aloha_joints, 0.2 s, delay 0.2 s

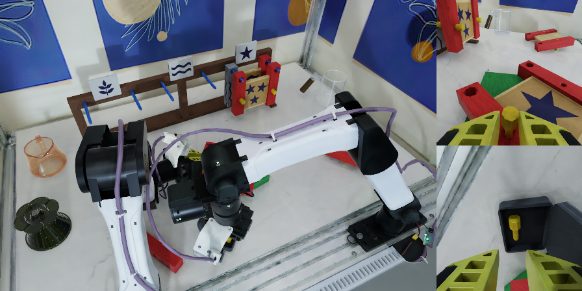R joints 78 128 111 -80 9 -50, 117 84 72, 13 -14 -98, 79 62 1, 21. L joints -14 114 37 60 65 13, 333 64 83, 17 -97 -14, -98 -19 7, 14. Camera -200 257 693, 65 -29 -70, -41 -91 0
[-0.239, 1.989, 0.642, 1.039, 1.130, 0.234, 0.15, 1.355, 2.227, 1.936, -1.392, 0.164, -0.869, 0.23]

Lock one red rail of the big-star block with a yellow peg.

[-0.245, 2.060, 0.628, 1.115, 1.111, 0.228, 0.09, 1.354, 2.224, 1.933, -1.389, 0.161, -0.868, 0.23]
